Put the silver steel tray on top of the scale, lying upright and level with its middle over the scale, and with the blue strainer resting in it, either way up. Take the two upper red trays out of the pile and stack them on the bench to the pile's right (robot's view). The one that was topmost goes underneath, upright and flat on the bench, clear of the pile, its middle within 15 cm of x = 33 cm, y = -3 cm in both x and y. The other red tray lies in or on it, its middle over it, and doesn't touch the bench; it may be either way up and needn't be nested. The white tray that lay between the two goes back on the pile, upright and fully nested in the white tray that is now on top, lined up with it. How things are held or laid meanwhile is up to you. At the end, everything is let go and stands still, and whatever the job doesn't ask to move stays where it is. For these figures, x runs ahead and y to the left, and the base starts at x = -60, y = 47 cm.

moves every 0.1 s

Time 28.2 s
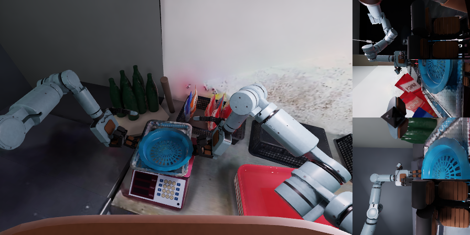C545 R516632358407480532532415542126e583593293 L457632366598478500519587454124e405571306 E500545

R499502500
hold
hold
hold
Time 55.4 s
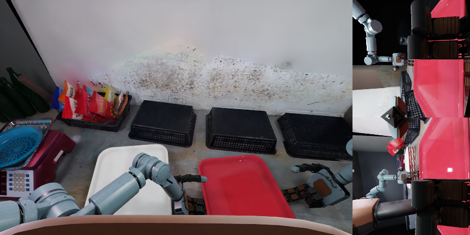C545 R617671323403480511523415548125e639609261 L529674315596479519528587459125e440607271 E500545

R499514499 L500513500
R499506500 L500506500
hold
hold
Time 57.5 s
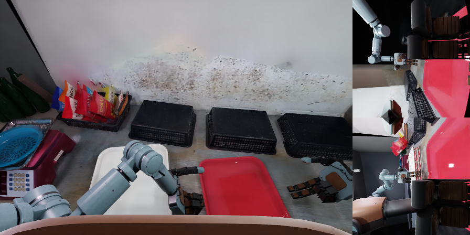C545 R620654323403480511523416549145e643604262 L524656315595478520529587459141e433612271 E500545

R490464502 L485464502e485500512
R478477502 L473477503
R468487503 L465488502
R456494502 L455496503
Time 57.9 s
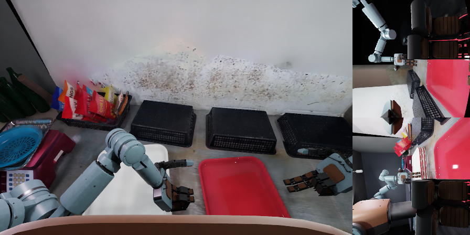C545 R609644325403480512524415548145e642605263 L511647316595477520529587460141e423614274 E500545

R449499503 L447500504
R442501502e471518510 L439502504
R436500503e466518513 L434502504
R433499503500498501500 L433502504
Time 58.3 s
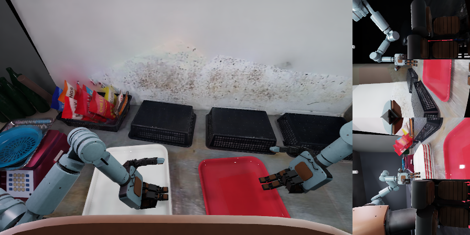C545 R584644327403480512524415548145e630612267 L485646318595477519529587460141e402619274 E500545

R434500503 L433502504
R435500503 L432503504
R435499503 L432503504
R434499503 L432502504
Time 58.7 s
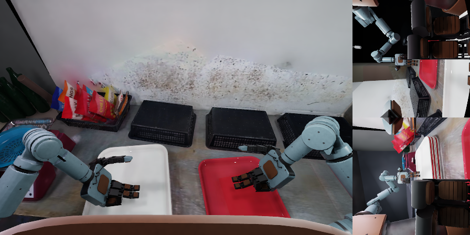C545 R555645329403480511523416549145e615615273 L456646320595477519529587460141e379618269 E500545

R434500503 L432502504
R435500503 L432503504
R435499503 L432503503
R435499503e451492510 L433502503
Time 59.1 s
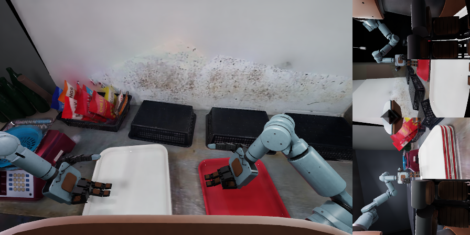C545 R527645331403480511523416549145e597613279 L427646322595477519529587460141e359612262 E500545

R435499503500498500500e451488509 L433502503
R443499501 L442502502
R453499502 L451502502
R465504501 L464507501
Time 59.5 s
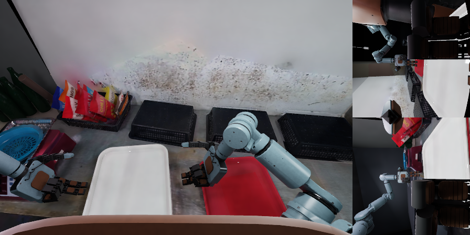C545 R504645333403479509523416549145e581608282 L403647324596477519529587461141e348604257 E500545

R475509500 L474512501
R487513500 L486514500
R495513500 L496514499
R499507500 L499508498
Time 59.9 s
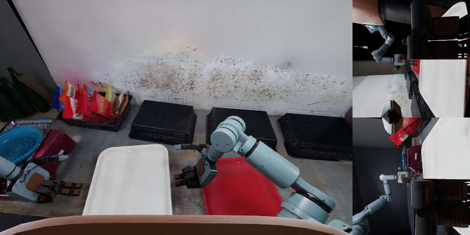C545 R499650334403479510523416549145e576606282 L398651324595477520529587461141e347604255 E500545

L500503498
hold
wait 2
R498506499 L503505499500499500500
R496511499 L506510499
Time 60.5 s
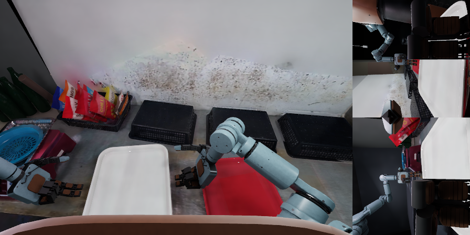C545 R499651334403479510523416549145e576607282 L398653324595477521529587461141e347605255 E500545

R494514498 L508515498
R493517498 L509517498501499500500
R492513498 L510513498
R491508498 L510508498
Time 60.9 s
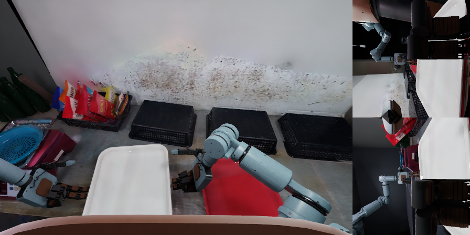C545 R496657333403480510523416549145e574606281 L402659323595477522530588462141e350608253 E500545

R491503498e499495504 L509504500
R493501499e501495505 L508501500
R498501500 L504500500
hold
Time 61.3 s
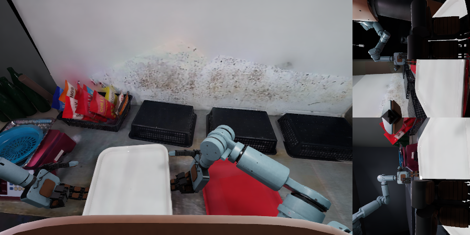C545 R494658332402480509522416549145e573605282 L404660323595478522529588462142e351609253 E500545

hold
hold
hold
R500500500500499501473 L501500499500500500473
R500500500500499500473 L501500499500500500473
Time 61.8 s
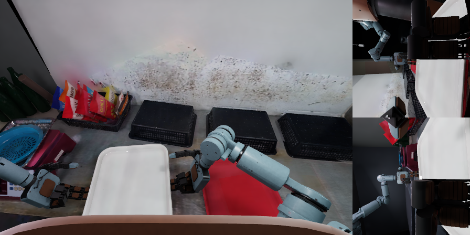C545 R494659333402480509522416549130e573605282 L404660323595478522529588462128e351609253 E500545

R500500501500500500493 L501500499500501500492
hold
hold
hold
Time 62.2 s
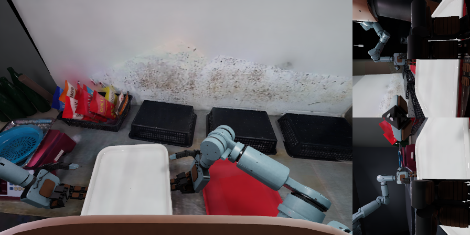C545 R494659333402481509522416549127e573605282 L404660323595478522529588462121e351609253 E500545

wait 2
R499494499 L501495500
R499489499 L501490500
R499489498500501500500 L501489501
R499489497 L501490502500502500500
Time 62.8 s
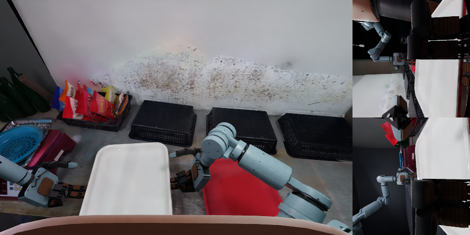C545 R494655332402481511522416549126e574605282 L404657323595479521528588461121e350608255 E500545

R500494493500504501500 L500494507500505500500
R500498490500507501500 L500498511500506500500
R500500487500506500500e511513491 L502499513501506499500
R500500487500506500500e510511492 L502499513501507499500
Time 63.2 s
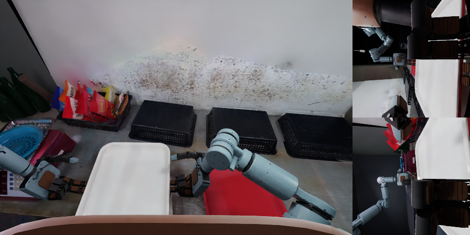C545 R495654329404481521527416546126e577610278 L403656328597478511525588459120e353607261 E500545

R500503490501504500500 L502501510500505500500
R499505492501503501500 L502503508500504500500
R500507495 L501507503
R500509498 L501509501
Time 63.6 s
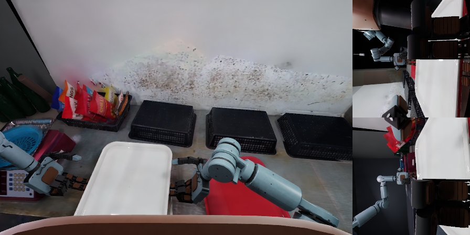C545 R495657326405480525529415544124e579614275 L403658331597478507522588458120e356607266 E500545

R499505499 L501505500
hold
hold
hold
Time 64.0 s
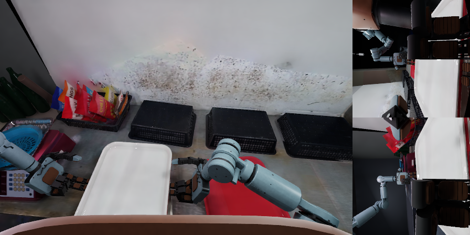C545 R495657326405480525529415544123e579614275 L403659331597479507522588458120e356607266 E500545

hold
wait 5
L502500499
hold
R504499500500500500528 L497500500500500499528
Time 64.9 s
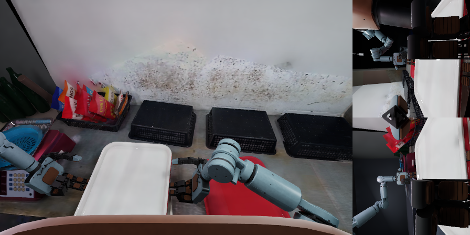C545 R495657326405480525530415544128e579614274 L403659331597478506523588458128e356607266 E500545

R509499499500500500528 L492499500500500499528
R511499499500500500509 L489498500499500500507
R511498500 L489498501
R506498500 L494499501
